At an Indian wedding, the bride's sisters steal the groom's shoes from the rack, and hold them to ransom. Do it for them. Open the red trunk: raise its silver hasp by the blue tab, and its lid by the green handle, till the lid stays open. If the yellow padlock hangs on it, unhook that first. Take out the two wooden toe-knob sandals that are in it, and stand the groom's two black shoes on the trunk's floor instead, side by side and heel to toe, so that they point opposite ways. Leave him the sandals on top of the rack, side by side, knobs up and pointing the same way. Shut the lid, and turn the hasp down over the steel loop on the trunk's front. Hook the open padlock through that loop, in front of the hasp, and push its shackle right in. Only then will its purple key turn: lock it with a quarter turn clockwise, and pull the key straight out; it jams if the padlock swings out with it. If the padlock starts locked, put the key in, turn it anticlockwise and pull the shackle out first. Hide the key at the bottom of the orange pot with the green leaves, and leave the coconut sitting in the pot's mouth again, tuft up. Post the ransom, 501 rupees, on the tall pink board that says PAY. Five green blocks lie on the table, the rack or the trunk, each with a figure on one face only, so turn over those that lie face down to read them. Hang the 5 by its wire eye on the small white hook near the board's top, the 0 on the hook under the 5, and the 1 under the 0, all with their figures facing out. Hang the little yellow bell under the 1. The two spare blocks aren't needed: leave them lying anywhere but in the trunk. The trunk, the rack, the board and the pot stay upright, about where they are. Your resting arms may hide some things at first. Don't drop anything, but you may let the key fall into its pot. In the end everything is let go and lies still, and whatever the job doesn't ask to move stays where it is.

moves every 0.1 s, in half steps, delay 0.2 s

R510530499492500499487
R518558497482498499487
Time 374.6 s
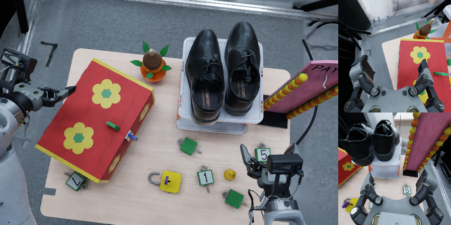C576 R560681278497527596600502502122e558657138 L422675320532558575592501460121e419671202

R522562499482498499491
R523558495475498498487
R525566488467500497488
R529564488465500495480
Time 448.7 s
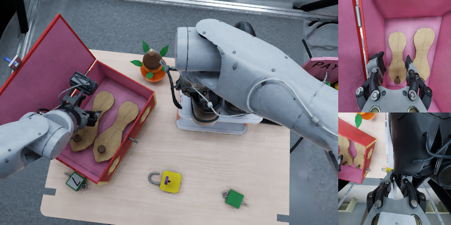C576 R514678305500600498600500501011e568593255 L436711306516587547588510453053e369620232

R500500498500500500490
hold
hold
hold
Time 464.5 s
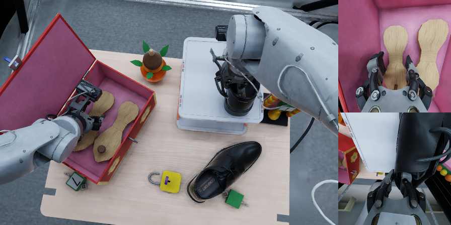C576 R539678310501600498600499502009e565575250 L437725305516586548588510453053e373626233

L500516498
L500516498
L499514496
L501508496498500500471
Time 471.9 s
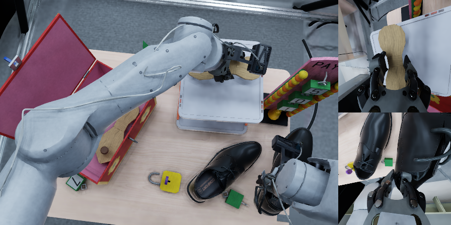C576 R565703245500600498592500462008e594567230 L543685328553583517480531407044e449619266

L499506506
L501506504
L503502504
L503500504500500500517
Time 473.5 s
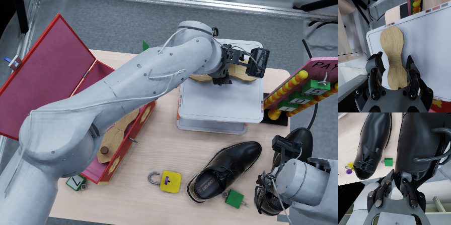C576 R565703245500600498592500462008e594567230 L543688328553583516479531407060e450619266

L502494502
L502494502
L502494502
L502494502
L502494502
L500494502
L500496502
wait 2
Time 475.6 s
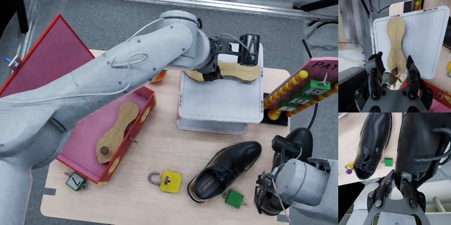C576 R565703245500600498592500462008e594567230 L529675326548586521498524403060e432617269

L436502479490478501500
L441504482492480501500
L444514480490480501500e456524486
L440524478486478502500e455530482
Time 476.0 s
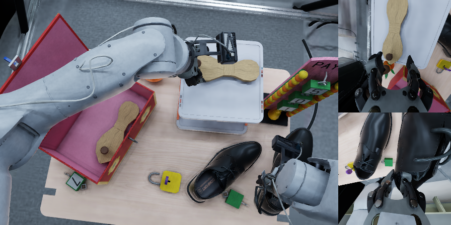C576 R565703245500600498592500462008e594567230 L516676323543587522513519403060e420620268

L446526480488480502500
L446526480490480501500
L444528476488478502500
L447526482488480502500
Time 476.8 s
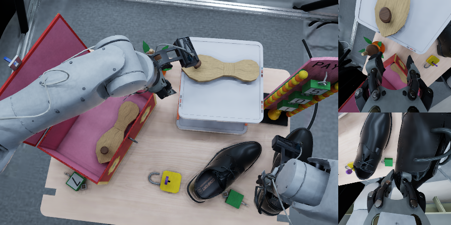C576 R565703245500600498592500462008e594567230 L493686315533592521544504410060e403626261

L442528476488476502500
L446526480490480501500
L448528477488480502500
L442528478488476502500
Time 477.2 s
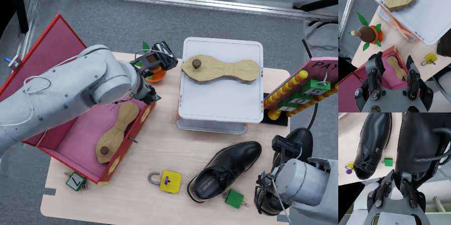C576 R565703245500600498592500462008e594567230 L483690312530594519556499417060e397627257

L448526479490480501500
L448526477488480502500
L444530476488478502500
L446528480490480503500
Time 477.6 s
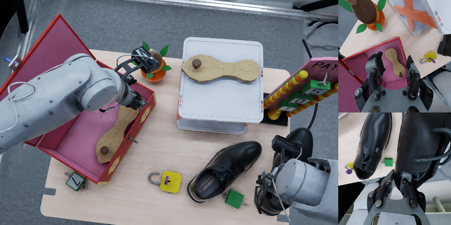C576 R565703245500600498592500462008e594567230 L472695308526595516569493428060e391628252

L456534474490480503500
L461540469490478503500
L463542469490480501500
L481524481494490501500e489496492
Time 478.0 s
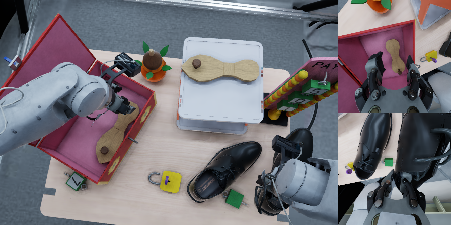C576 R565703245500600498592500462008e594567230 L462702304521597514580491441060e386629248

L491522481494492501500e495496497
L497522478496492503500
L494524475494492503500
L497522478496494501500
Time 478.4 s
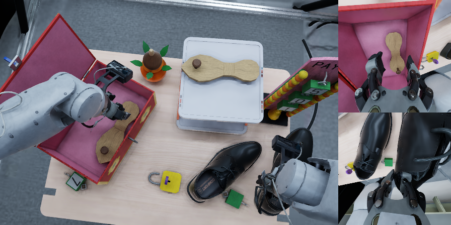C576 R565703245500600498592500462008e594567230 L459707300519597512585490448060e384629246

L495518482496494501500
L496514484496494501500
L498512486
L498512486498496500500
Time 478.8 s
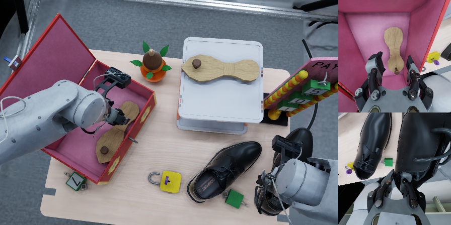C576 R565703245500600498592500462008e594567230 L458710298518598511587489452060e384630245

L498514486496496503500
L498512486496496503500
L501508492
L501504494
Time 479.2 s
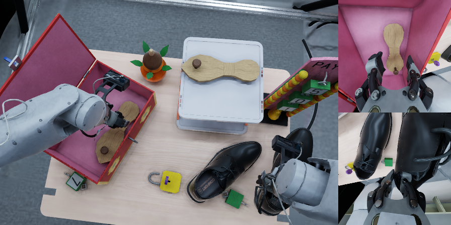C576 R565703245500600498592500462008e594567230 L458712296517598510589489455060e384631244

L501502496
L499502496
L499502496
L501502496
L501502496
L501502496
L499502496
L499502496
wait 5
L501528496
L503550493
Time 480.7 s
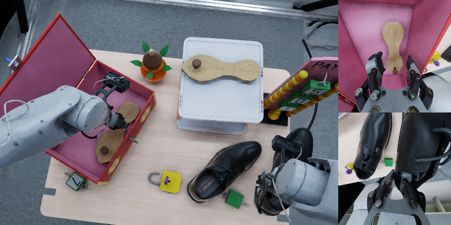C576 R565703245500600498592500462008e594567230 L458713295517598510589489455060e384632244

L501544492
L499534496
L500532502
L502534498
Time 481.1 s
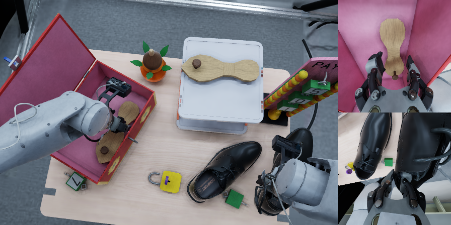C576 R565703245500600498592500462008e594567230 L458720294517598510589489455060e385634244

L502522498
L500518500
L500518502
L500518500
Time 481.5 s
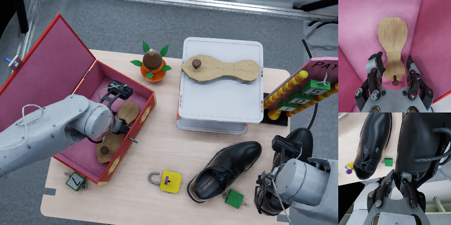C576 R565703245500600498592500462008e594567230 L458725294517598509589489455060e386636243

L500516500
L500514502
L500514502
L500512500
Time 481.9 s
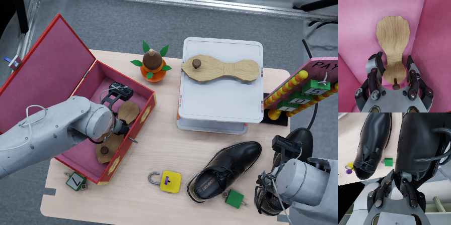C576 R565703245500600498592500462008e594567230 L458728294516598509589489455060e387637243

L500508500500498500465
L500504502500498500465
L502502502500500498476
L502502502500500498477
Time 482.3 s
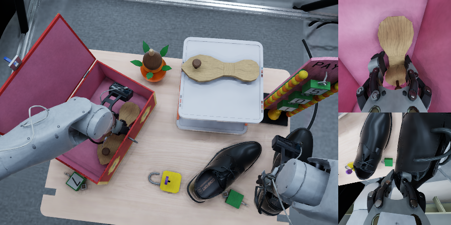C576 R565703245500600498592500462008e594567230 L458729294516598510589489456048e387638243

L500500502500498500477
L500500500500498500477
hold
hold
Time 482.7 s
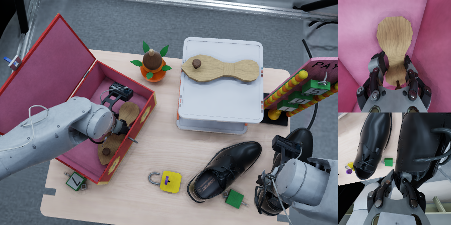C576 R565703245500600498592500462008e594567230 L458729294517598509589489456048e387638243

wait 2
L502458500
L502416500
L505388507
L505386509
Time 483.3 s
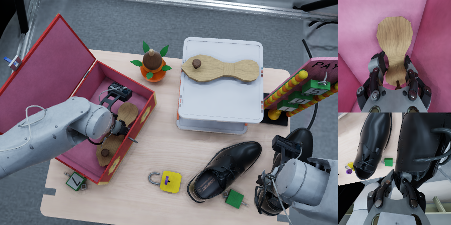C576 R565703245500600498592500462008e594567230 L458722293516598508589489456048e385635243

L503388510
L503388510
L532414513504514499490
L559440520506526497490
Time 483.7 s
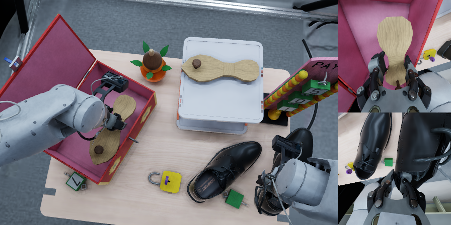C576 R565703245500600498592500462008e594567230 L458701293516598508589489456048e383628246

L575460517506532497490
L569470518504530499490
L557480516502522500490
L555480516504522499490
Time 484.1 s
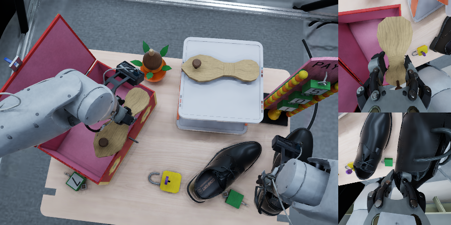C576 R565703245500600498592500462008e594567230 L471692295519598507578489439048e389625252

L561478515504526499490e547470542
L559480514504524499490e542464540
L555480518504524501490
L563482517504526501490
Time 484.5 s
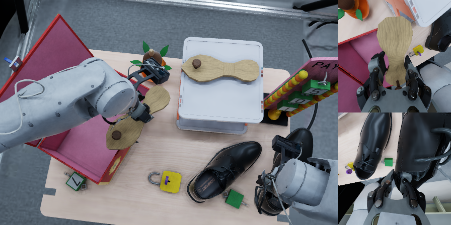C576 R565703245500600498592500462008e594567230 L484688297521598504565490425048e399623260

L558482512504522499490
L558488512504522501490e555470528
L565492515503526504490e565466531
L559492514505524503490
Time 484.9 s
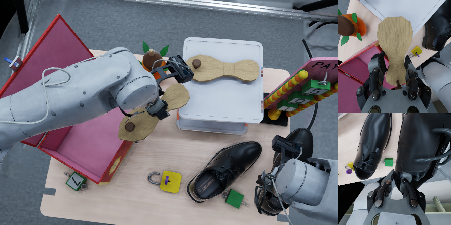C576 R565703245500600498592500462008e594567230 L494686299521598503553491416048e408620265

L557492514505522503490
L563494515503526504490
L560492511502522502490e567470514
L558492512504522501490e566466510
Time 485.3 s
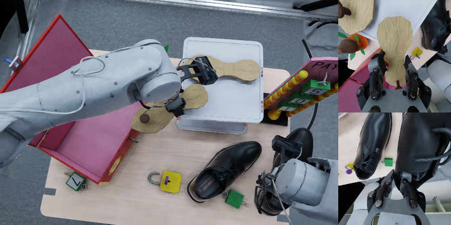C576 R565703245500600498592500462008e594567230 L507685301520598500536493407048e421615269

L561492517507526505490
L558492512505522503490
L560492509503522504490
L565492513505524503490
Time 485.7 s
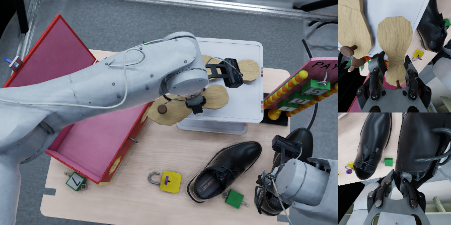C576 R565703245500600498592500462008e594567230 L519684302518598499520495402048e436611270

L560490509504520501490e577476489
L558490510504522501490e576476483
L555490516507522503490
L556490510506520501490
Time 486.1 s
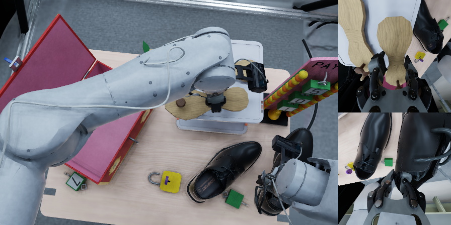C576 R565703245500600498592500462008e594567230 L530683303516599497502497400048e451609268

L531494507504510501490
L513510506502504502490
L507522507
L507524503502502502490
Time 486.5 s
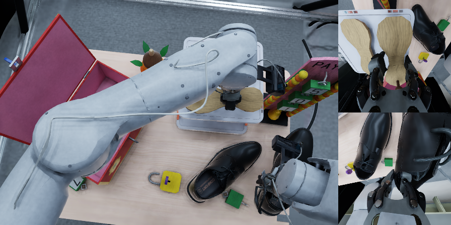C576 R565703245500600498592500462008e594567230 L538683304516599498493499400048e462608264

L504520501
L502512502
L501512504
L501512504
